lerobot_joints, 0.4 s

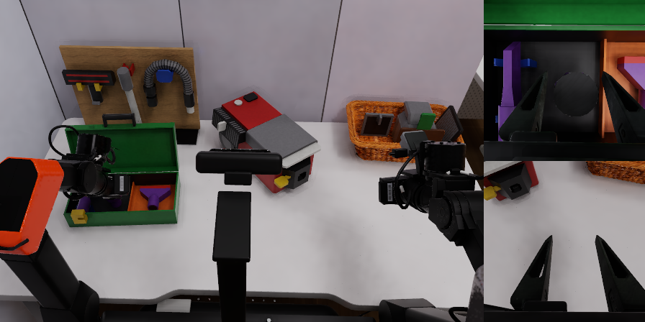R joints 4 56 -58 39 5 -5, 200 -310 212, 81 13 -57, 16 -99 0, 42. L joints -2 85 -40 5 4 -8, 303 322 57, 60 3 -80, 6 -100 1, 53. Camera -385 -19 859, 70 2 -71, 3 -100 0
{"right_j1.pos": 4.0, "right_j2.pos": 55.5, "right_j3.pos": -58.4, "right_j4.pos": 39.4, "right_j5.pos": 5.4, "right_j6.pos": -5.3, "right_grip.pos": 45, "left_j1.pos": -2.2, "left_j2.pos": 84.7, "left_j3.pos": -40.1, "left_j4.pos": 5.4, "left_j5.pos": 4.0, "left_j6.pos": -7.9, "left_grip.pos": 57}

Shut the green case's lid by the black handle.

{"right_j1.pos": 4.0, "right_j2.pos": 55.5, "right_j3.pos": -58.4, "right_j4.pos": 39.4, "right_j5.pos": 5.4, "right_j6.pos": -5.3, "right_grip.pos": 46, "left_j1.pos": -2.9, "left_j2.pos": 79.4, "left_j3.pos": -43.4, "left_j4.pos": 13.6, "left_j5.pos": 4.2, "left_j6.pos": -8.2, "left_grip.pos": 58}
